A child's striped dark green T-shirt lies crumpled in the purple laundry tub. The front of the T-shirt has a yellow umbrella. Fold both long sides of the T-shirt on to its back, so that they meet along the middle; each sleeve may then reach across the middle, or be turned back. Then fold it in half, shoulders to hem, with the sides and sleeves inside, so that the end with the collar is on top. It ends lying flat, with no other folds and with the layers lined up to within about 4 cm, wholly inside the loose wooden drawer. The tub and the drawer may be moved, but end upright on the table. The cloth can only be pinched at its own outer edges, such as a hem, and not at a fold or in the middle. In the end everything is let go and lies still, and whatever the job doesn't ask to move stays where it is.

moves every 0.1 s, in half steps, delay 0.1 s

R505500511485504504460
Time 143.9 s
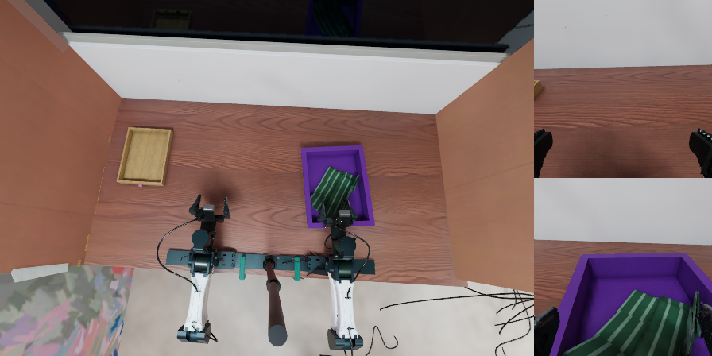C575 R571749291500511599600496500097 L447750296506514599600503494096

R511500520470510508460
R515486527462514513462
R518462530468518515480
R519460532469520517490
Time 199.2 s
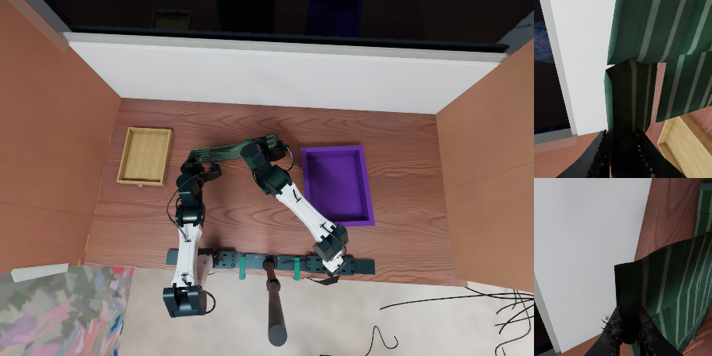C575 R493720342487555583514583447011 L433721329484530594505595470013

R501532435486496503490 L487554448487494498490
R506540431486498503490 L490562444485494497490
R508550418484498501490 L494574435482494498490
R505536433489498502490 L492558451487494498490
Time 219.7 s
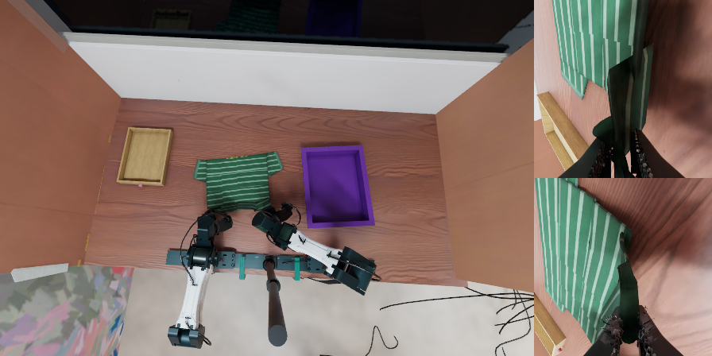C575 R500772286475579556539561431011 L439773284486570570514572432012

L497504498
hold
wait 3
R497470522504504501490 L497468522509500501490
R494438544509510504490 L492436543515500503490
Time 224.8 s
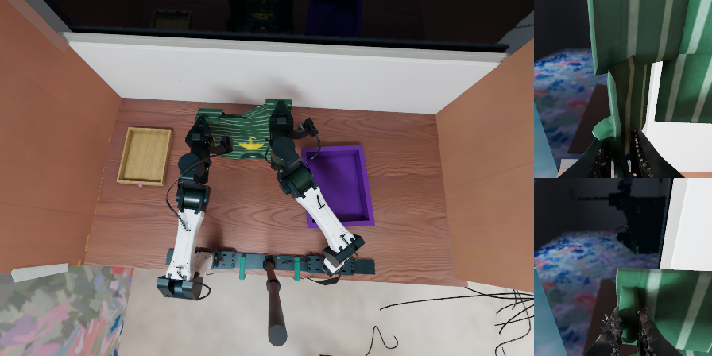C575 R512667352501499600503600501011 L451676344499498600500600502012

hold
hold
hold
hold
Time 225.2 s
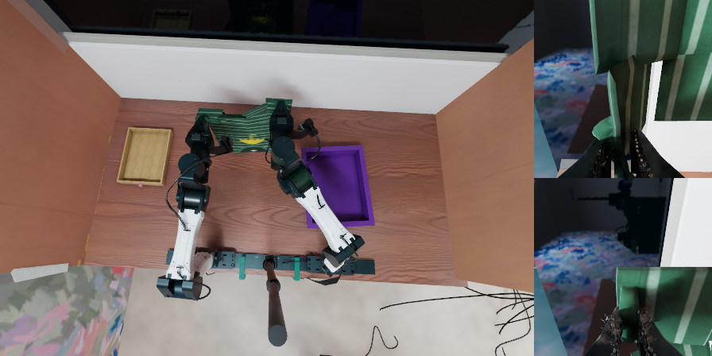C575 R512667352501499600503600501011 L451676344499498600500600502012

hold
hold
hold
hold
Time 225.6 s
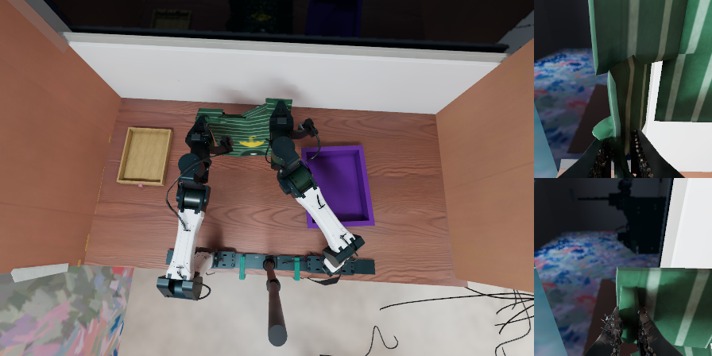C575 R512667352501499600503600501011 L451676344499498600500600502012

hold
hold
hold
hold
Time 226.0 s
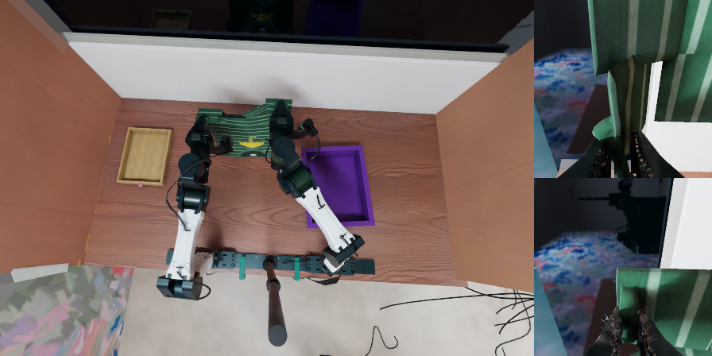C575 R512667352501499600503600501011 L451676344499498600500600502012

hold
hold
hold
hold
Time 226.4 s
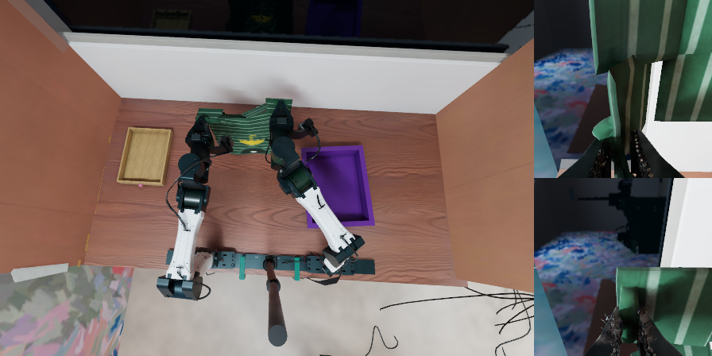C575 R512667352501499600503600501011 L451676344499498600500600502012

hold
hold
hold
hold
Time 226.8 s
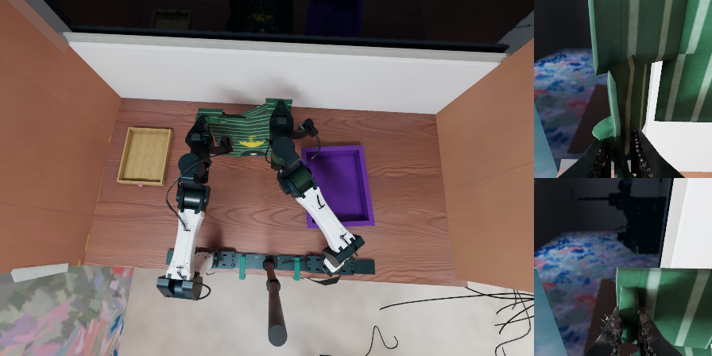C575 R512667352501499600503600501011 L451676344499498600500600502012

hold
hold
hold
hold
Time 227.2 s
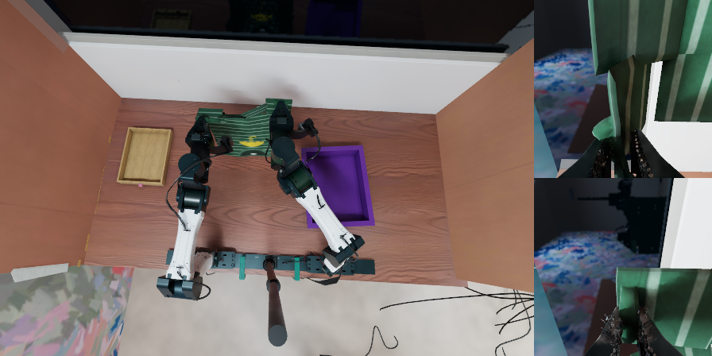C575 R512667352501499600503600501011 L451676344499498600500600502012

hold
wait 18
R501500516 L500502514503500499490
R500500532503500499490 L500502529
R501504559507500500490 L500508556507500500490
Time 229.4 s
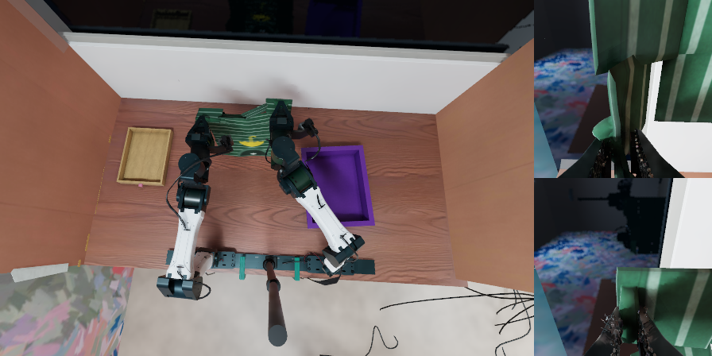C575 R513667352501499600503600501011 L451676345499498600500600502012

R495508584510498500490 L498512574510500500490
R489520597509496497490 L497518583510500500490
R485520575506496495490 L497516557
R485518572507494493490 L496514555509500501490
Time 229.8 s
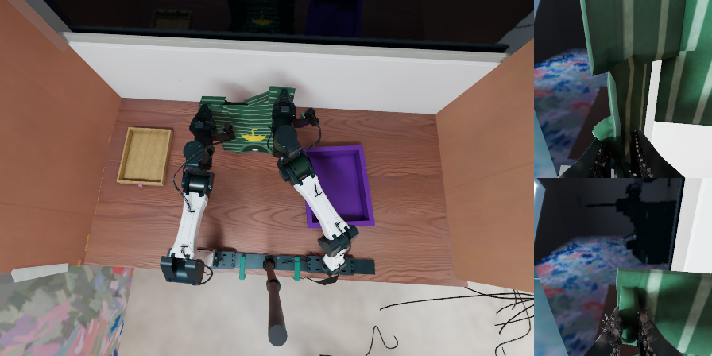C575 R515668364504494600501600506011 L452679357499493600501600507012

R486508573513494495490 L494506561514500500490
R492510586516496494490 L493516578516500501490
R491522569508496491490 L491528559506500502490
R487532571511494491490 L489534558506500502490
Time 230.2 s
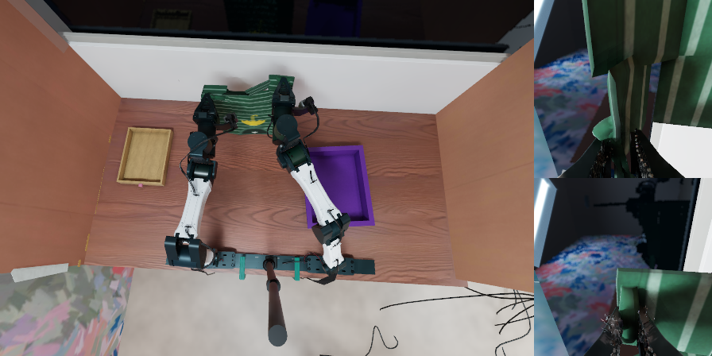C575 R515670375503487599500599513011 L453681368499485599501599515012

R485524575520490492490 L490520561516500501490
R489524587526490491490 L491524574519500501490
R489534573515492489490 L490536561509500501490
R480562532496494488490 L484556520498498503490
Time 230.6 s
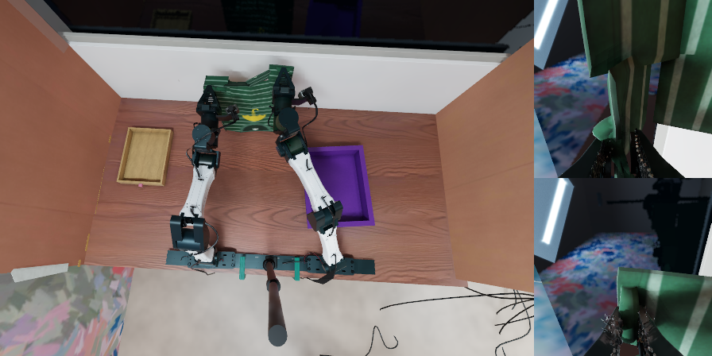C575 R515672386502475597500597525011 L453685378499477597501597523012

R472566491484498491490 L479556481496498502490
R477560474481500496490 L476558464494498501490
R472542456481498499490 L470566452487496501490
R468530444481496504490 L463548441489494502490
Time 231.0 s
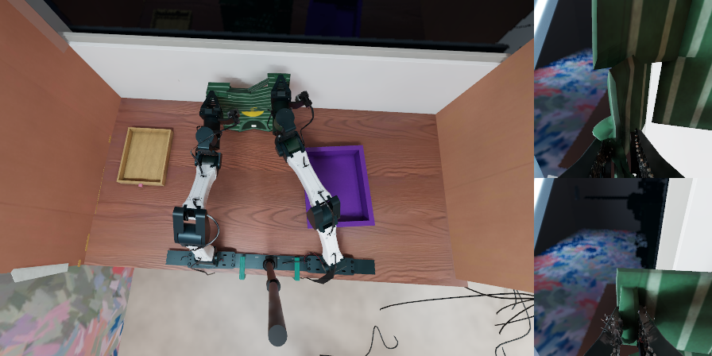C575 R513688389500486599505599514011 L452697379499482598501598518012

R473522447484496506490 L464528439493494500490
R470522445482496505490 L460520431493494500490
R466528440478494504490 L457524422488492499490
R466526443479496502490 L457522424488492499490
